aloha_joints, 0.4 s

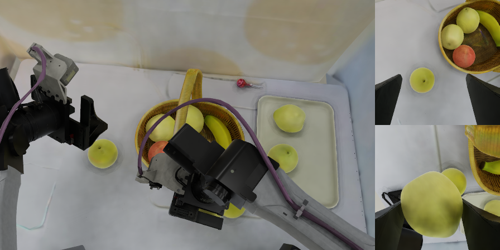R joints 51 76 72 -75 -7 -24, 136 -54 172, 3 23 -97, 97 -26 -3, 71. L joints 13 68 68 -50 40 23, 293 196 243, 64 -51 -58, -50 -84 19, 87. Camera 3 4 864, 40 -2 -92, -1 -100 2
[0.222, 1.178, 1.190, -0.865, 0.690, 0.394, 1.00, 0.885, 1.332, 1.264, -1.305, -0.122, -0.414, 0.81]

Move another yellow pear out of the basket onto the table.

[0.222, 1.178, 1.190, -0.865, 0.690, 0.394, 1.00, 1.151, 1.474, 1.292, -1.322, 0.176, -0.367, 0.63]
